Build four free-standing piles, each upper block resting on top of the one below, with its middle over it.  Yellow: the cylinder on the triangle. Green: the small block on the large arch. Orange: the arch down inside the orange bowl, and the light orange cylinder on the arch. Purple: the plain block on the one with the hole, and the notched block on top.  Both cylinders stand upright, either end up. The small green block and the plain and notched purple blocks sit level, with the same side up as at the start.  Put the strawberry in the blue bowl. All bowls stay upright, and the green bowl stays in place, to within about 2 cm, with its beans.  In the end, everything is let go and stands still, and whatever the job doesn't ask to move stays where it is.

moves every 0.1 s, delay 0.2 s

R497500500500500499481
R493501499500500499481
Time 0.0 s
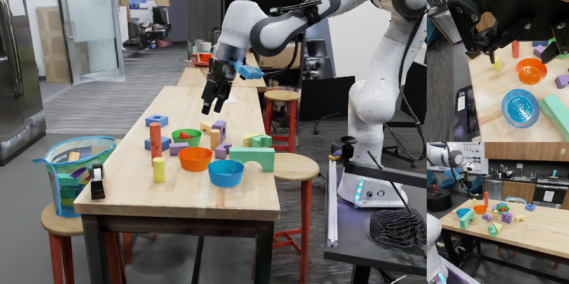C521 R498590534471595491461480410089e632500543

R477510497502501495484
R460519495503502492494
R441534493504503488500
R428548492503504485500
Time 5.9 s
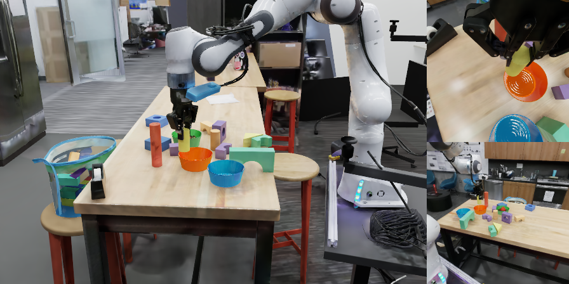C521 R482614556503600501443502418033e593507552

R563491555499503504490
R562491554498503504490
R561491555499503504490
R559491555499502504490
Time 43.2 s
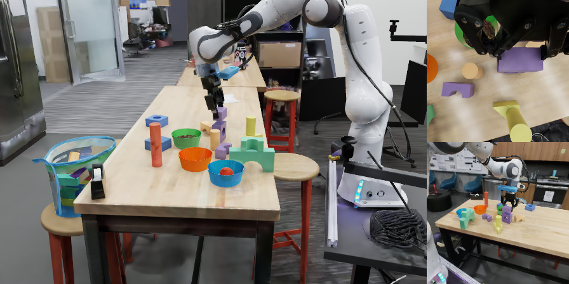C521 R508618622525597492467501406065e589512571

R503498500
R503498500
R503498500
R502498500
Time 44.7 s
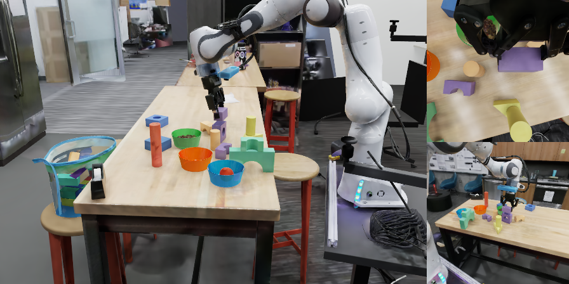C521 R509618621526596491468500405065e590512571

R492515504
R492514505
R492512505
R492510505502502502490
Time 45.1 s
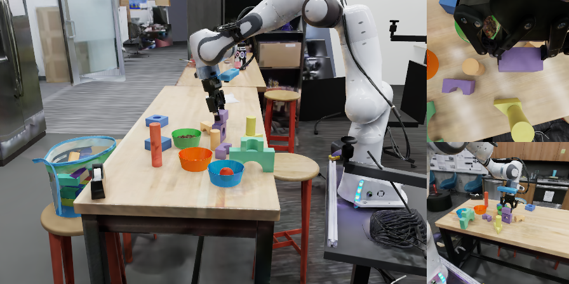C521 R509621621527596490468499405065e589512571

R492509505502502502490
R492508505502502502490
R492508505
R492508505501502502523
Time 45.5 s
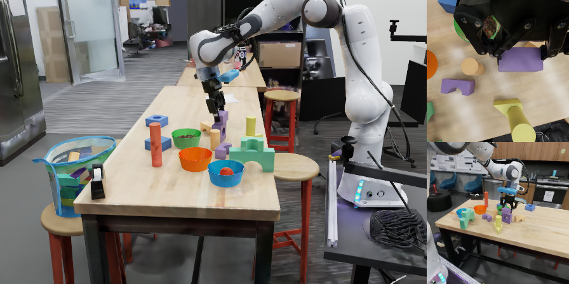C521 R509621621526596490468499405065e589512572

R493507504501502501523
R495505503501502500523
R497503502501501500516
R497500502501500500506
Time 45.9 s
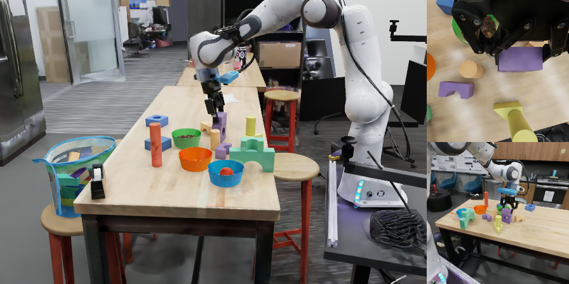C521 R508623621525596491466500406083e588513572

R498498502
R499498501
R499498501
hold
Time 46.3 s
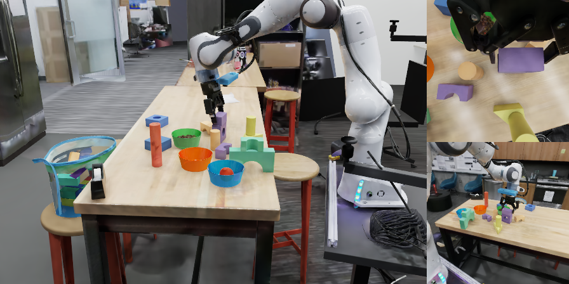C521 R507624622524597491466500406089e588513572

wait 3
R502495501
R502489501
R502471501500501499500
R503453501
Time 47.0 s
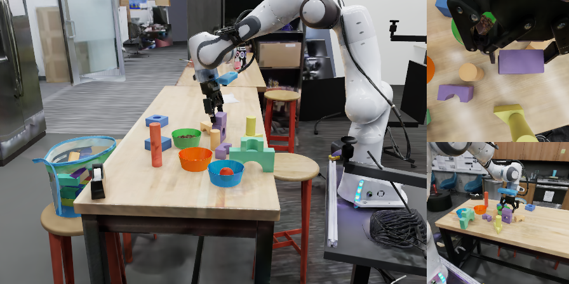C521 R506623622524597491466500406089e588513572

R499448511501509503480
R495449521503517506480
R487473538506531511484
R481497552507542515494
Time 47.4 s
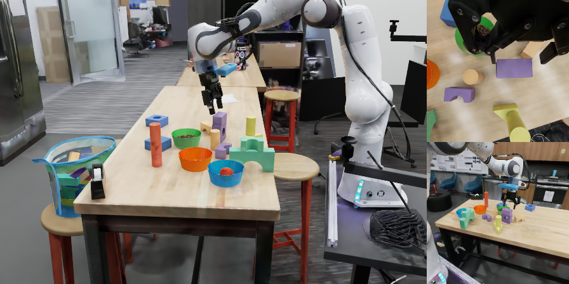C521 R504611626521597493460502408075e589512572

R478529555509543515500
R478553553509541514500
R484567534506528509500
R489571517502518506500
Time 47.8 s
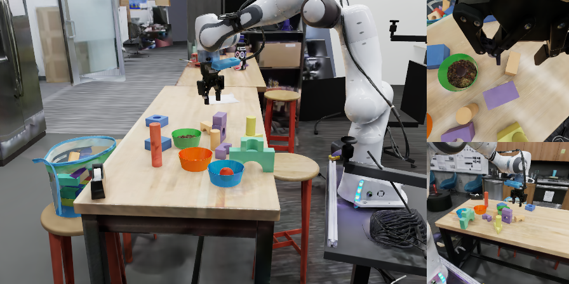C521 R499612642505600498427503431069e588514575

R494553504500509503500
R497533500499505503500
R499513498499503503500
R500502497499502503500
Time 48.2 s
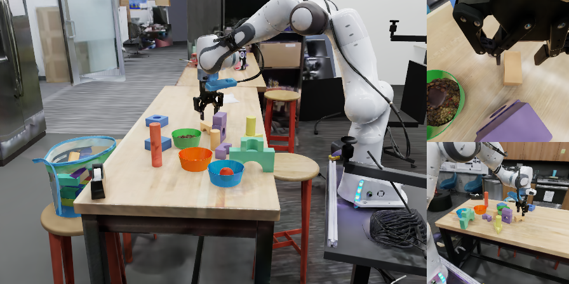C521 R496632647503600500419502442069e583519579

R501497497
R502497497
R502497497
R502497497
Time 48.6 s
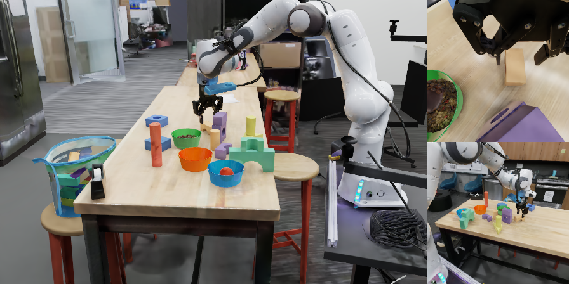C521 R496633647502600500418502443069e582520580

R503497497
R504498497
R504498497
R504499498
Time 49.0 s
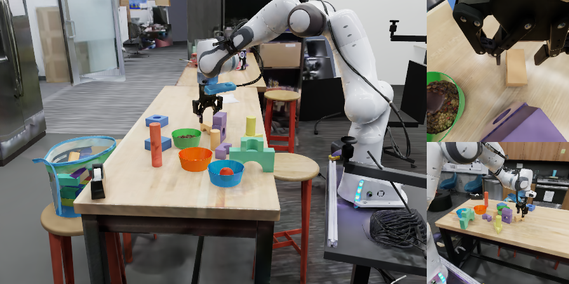C521 R496632647500600500417500444069e583519580

R502499498
hold
hold
hold
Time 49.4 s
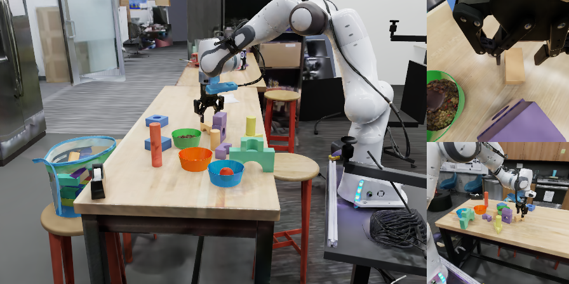C521 R497632646500600499417500444069e583519579

R498501500
R498501500
hold
hold
hold
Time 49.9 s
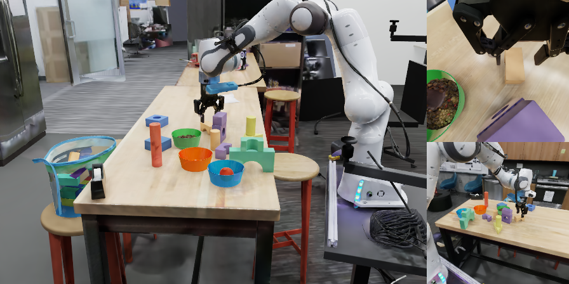C521 R497632646500600499417500444069e583519579

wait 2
R499507502
R498513502
R498519502
R498524501
R499523501
R499520501
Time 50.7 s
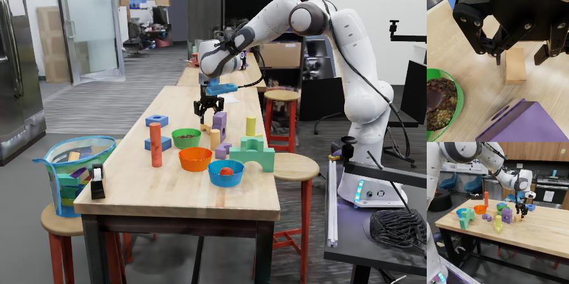C521 R496635646500600499418500443069e583519580

R499513501500500500460
R499508501501500500460
R499505500501500500460
R499503500500500499460
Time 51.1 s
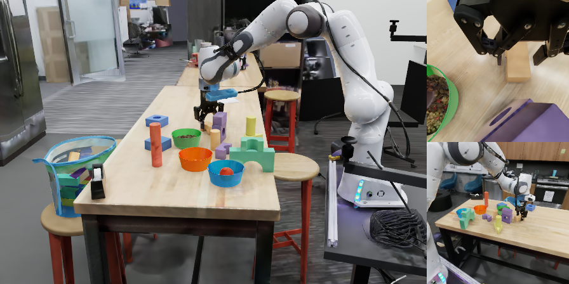C521 R496640646500600499418500443055e581521581

R500503500500500499460
R500502500500500499466
R500502500500500499469
R500502500500500499469
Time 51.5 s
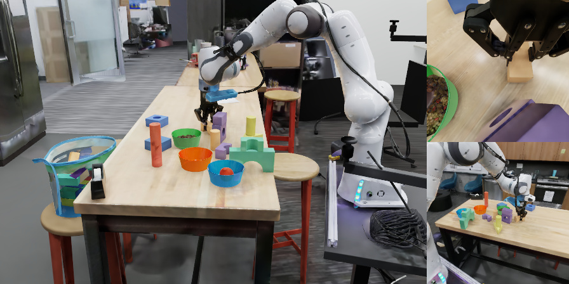C521 R496640646500600500418500443032e581521581

R500502500500500499469
hold
hold
hold
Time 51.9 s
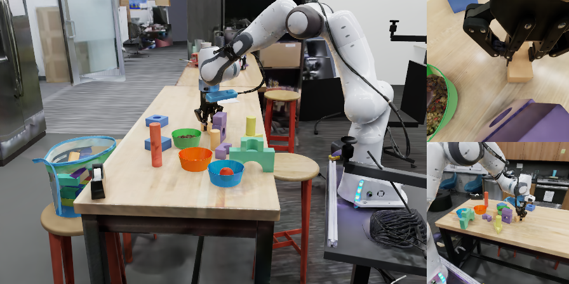C521 R496640646500600499418500443032e581521581

hold
R499495500
R499489501
R498469498
R498449495
R492437477500502499490
R486431459501504500490
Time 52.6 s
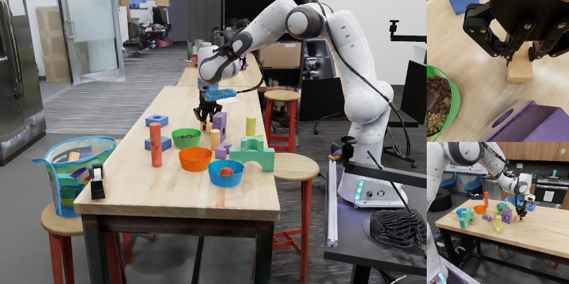C521 R495636646500600499418500443032e582520580

R481447436501507499490
R478465420501508499490
R482483412501509498490
R488494411501509498490
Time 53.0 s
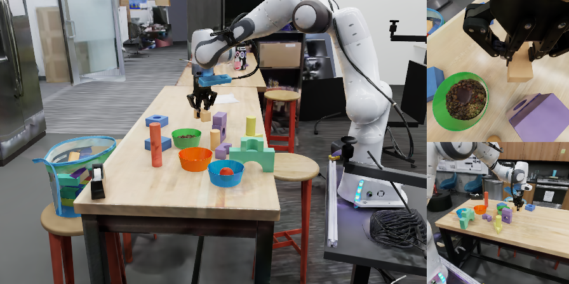C521 R486620632499600499416498446032e584516573

R496498412501509498490
R501497415502510499490
R506495416502510500490
R509494416503510501490
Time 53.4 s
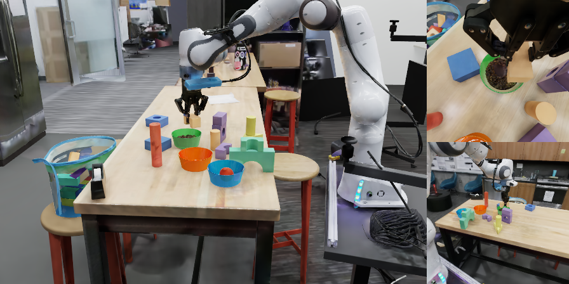C521 R479620604501600498412500452032e585513565

R514493415503510501490
R518494414503510501490
R522500421503509501490
R524507429503509502490
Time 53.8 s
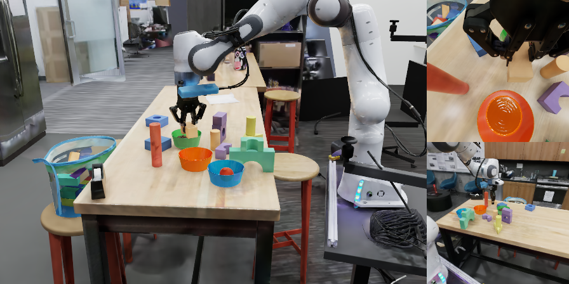C521 R479620576502600497409501459032e587510558

R522513453503507502490
R519516473503505502490
R514510492502504502490
R510504501502503502490
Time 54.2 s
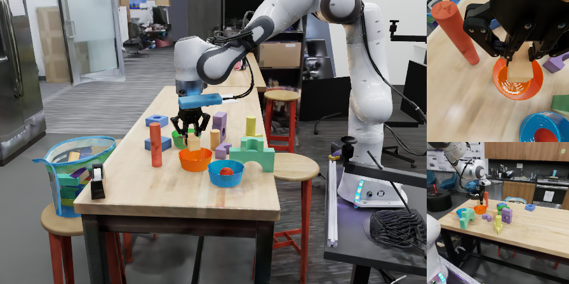C521 R483623556502600498407501464032e590508553

R507498504502503502490
R505496504502502502490
R505496504502502502490
R505496504502502502490
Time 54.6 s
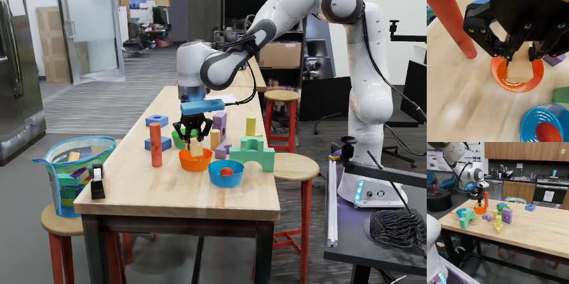C521 R485625555503600498406502465032e591507553

R505496504502502502490
R505496503
R504497502
R502499501
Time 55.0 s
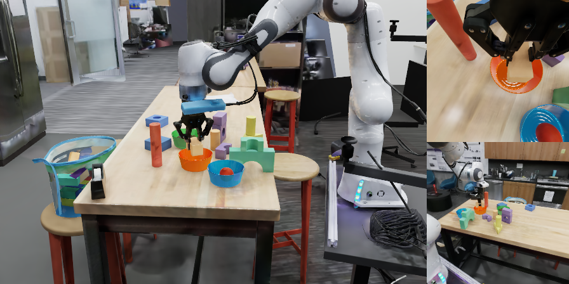C521 R485625556501600500406501466032e592507552

hold
hold
R498502500
R498501500
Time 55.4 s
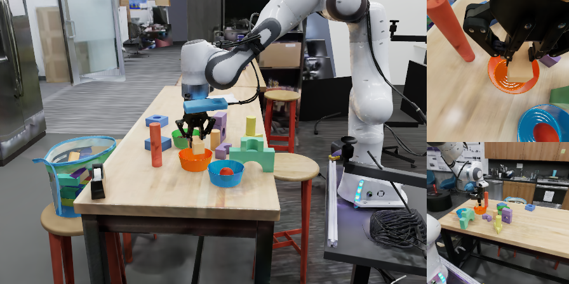C521 R486624556500600500406500467032e593506552

R498501500
R498501499
R498501499
R498501499
R498501499
R498509499
R498516500
R498525500
R499532500
R499533500
R500531500
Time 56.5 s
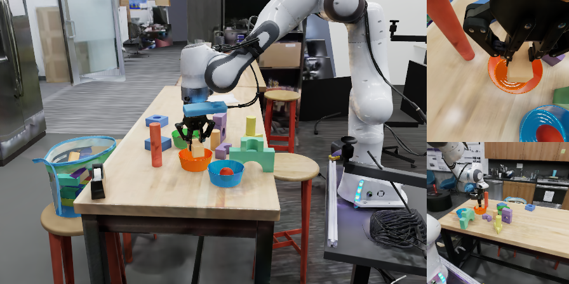C521 R486629556500600500406500466032e591507553

R500523501
R500517501
R500511501
R501508502
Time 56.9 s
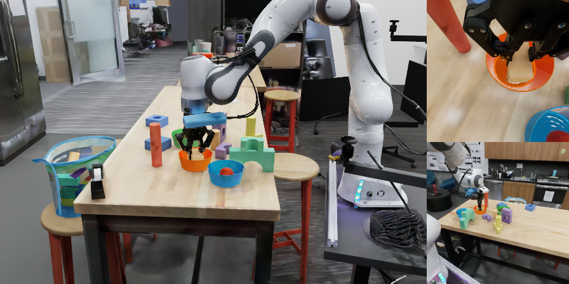C521 R486637556501600500406500466032e587509554

R501505502
R501504502
R501503502
R502503502
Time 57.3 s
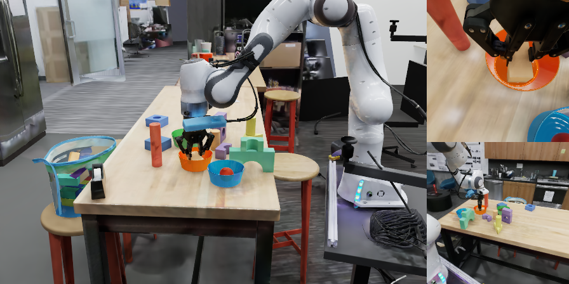C521 R485639556500600500406500466032e586510554

R502503502
R502502502
R502502502500501500523
R502502502500501500523
R501502502500501500523
R501501502500501500515
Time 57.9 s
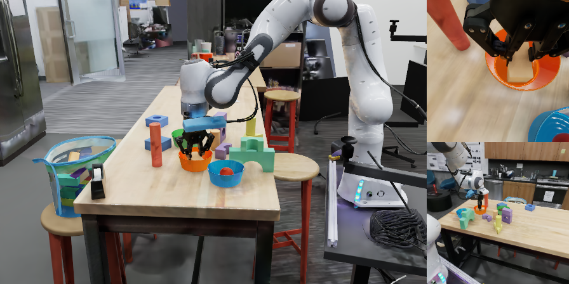C521 R485639556500600500406500466040e586510554

R500500501500500500506
hold
hold
hold
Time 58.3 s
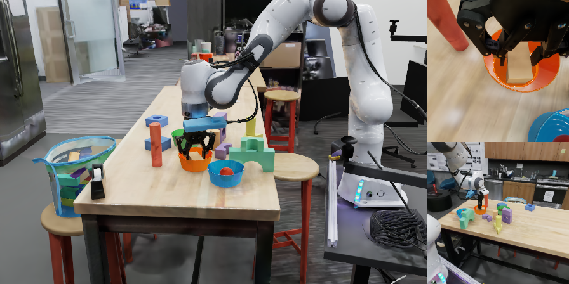C521 R486639556500600500406500467055e586510554

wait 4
R500494499
R500489500
R500468500
R501448500
R510435506500507499514
R520429511499514499514
R539454524499531498511
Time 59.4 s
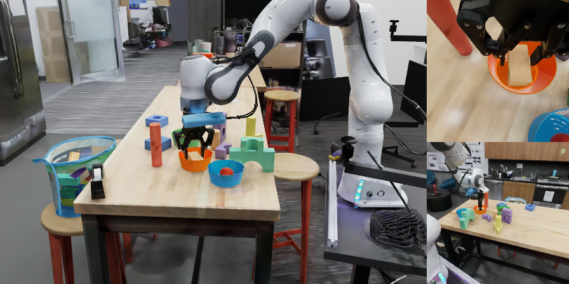C521 R484631557499600501405499467058e590508553

R556482535498545498500
R566517540498552498500
R569540540497553498500
R553540528498541500500
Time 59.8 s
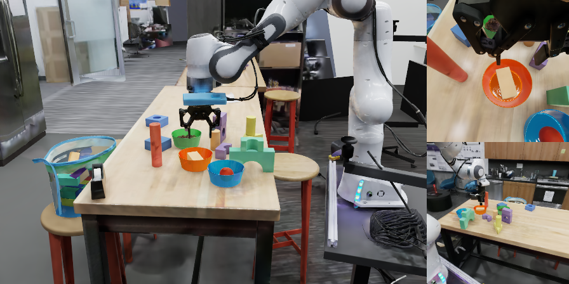C521 R494621567500600502400500503069e599504553

R537531516498529501500
R520514504498517501500
R510502498498509501500
R504496496498505502500
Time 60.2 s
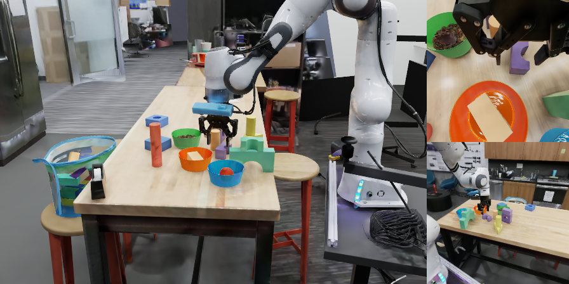C521 R507633576502600501407501536069e603503554

R503494496499504502500
R503495497499503501500
R504495497499503501500
R504496497
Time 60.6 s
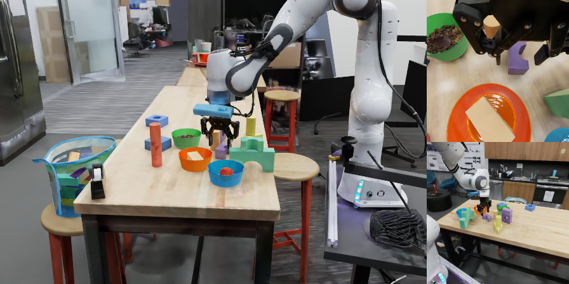C521 R507633575501600501408500539069e603503554

R503497497
R502499498
hold
hold
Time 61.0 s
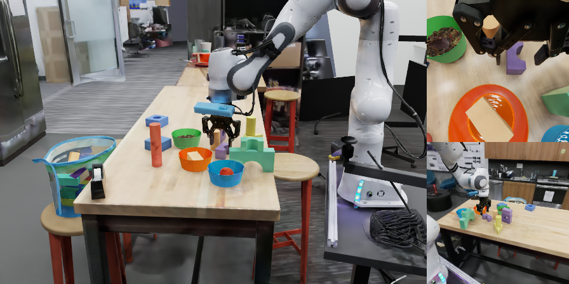C521 R508632575500600500409500540069e605502553

hold
hold
hold
hold
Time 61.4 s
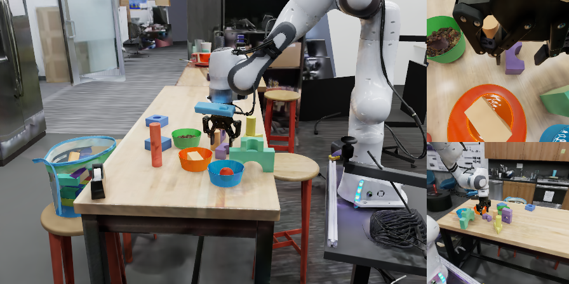C521 R508632575500600500409500540069e605502553

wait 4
R498507501
R498513501
R498520501
R499524500
R500522501
R500519501
R500512501500499499460
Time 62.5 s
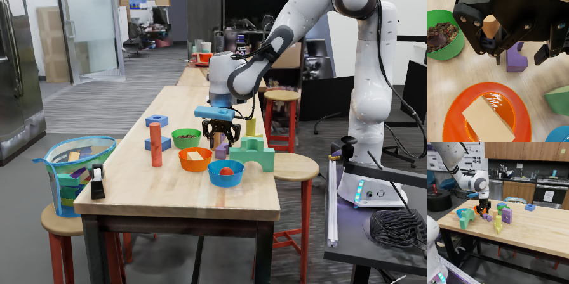C521 R508637574500600500409500540069e602503554

R500508501500499500460
R499504501500499500460
R499502501500499500460
R500501501500499500460
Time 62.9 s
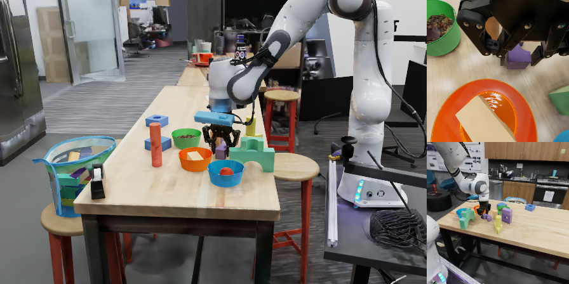C521 R508640574500600499409500540045e600504555

R500501501500499500466
R500501501500499500468
R500501501500499500468
R500501501500499500468
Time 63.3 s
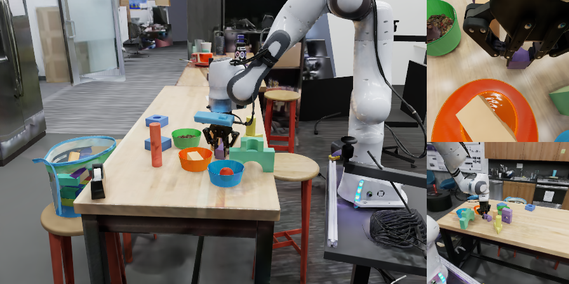C521 R508640574500600499409500541032e600504555

R500496501
R500490501
R501469502
R502448503
R511427514
R521415525500498499490
R528416544500497499490
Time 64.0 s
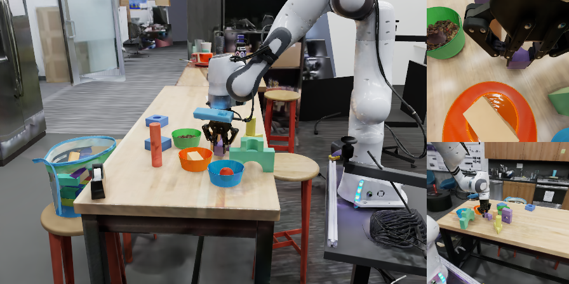C521 R507633576499600500408499540032e605503554

R531423558499496499490
R520445569499495499490
R507465575499495498490
R488483570499495497490
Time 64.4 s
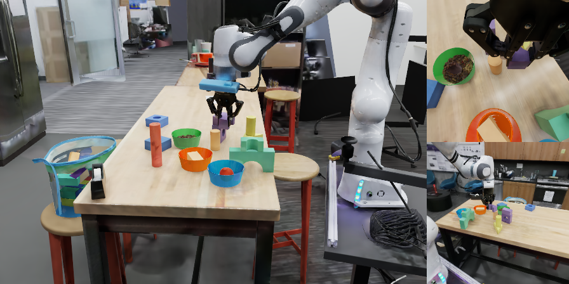C521 R513610591498600501407498538032e615500552

R473495565498495496490
R471502547498496496490
R473506532498497496490
R483505516498498496490
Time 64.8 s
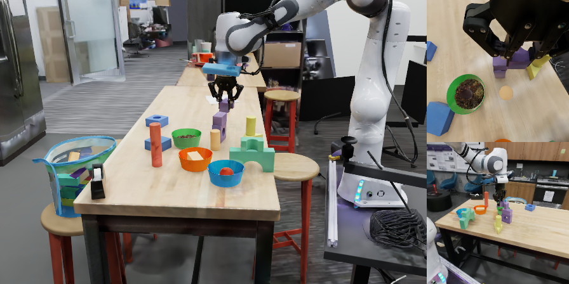C521 R510606611497600501406497534032e612501556

R491501506498498497490
R497497502498499497490
R500494500
R501494499
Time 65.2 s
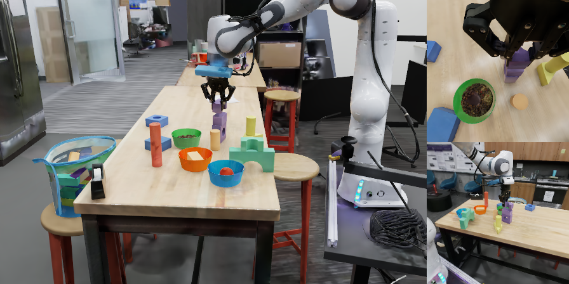C521 R505608615499600501405498533032e605503559

R501495499
R501496500
hold
hold
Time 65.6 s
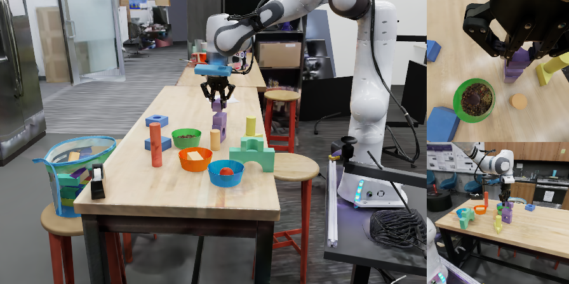C521 R505607615500600500405500532032e605503560

hold
hold
hold
hold
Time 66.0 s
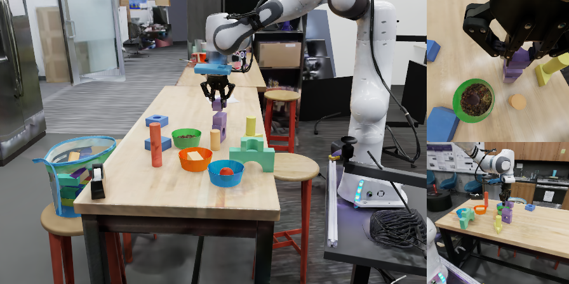C521 R505607615501600499405501532032e604503560

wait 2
R500504499
R500509499
R500512499
R500515499
R500514499
